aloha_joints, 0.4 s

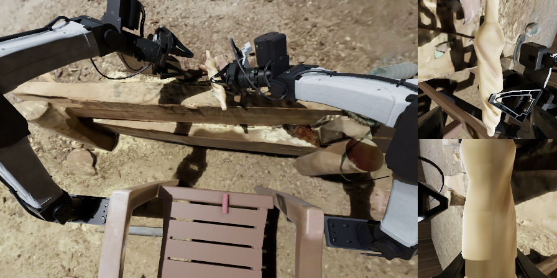R joints 38 132 97 2 -35 60, 423 21 118, 20 88 -44, 8 -46 -88, 32. L joints -21 122 100 -28 47 -55, 451 123 163, 14 -84 -53, 20 -50 84, 70. Camera 60 1 564, 34 6 -94, 8 -100 -4
[-0.367, 2.137, 1.747, -0.490, 0.821, -0.961, 0.71, 0.663, 2.297, 1.692, 0.041, -0.611, 1.048, 0.33]

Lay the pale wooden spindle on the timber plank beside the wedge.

[-0.391, 2.171, 1.788, -0.482, 0.838, -0.980, 0.71, 0.678, 2.302, 1.724, 0.086, -0.618, 1.055, 0.20]
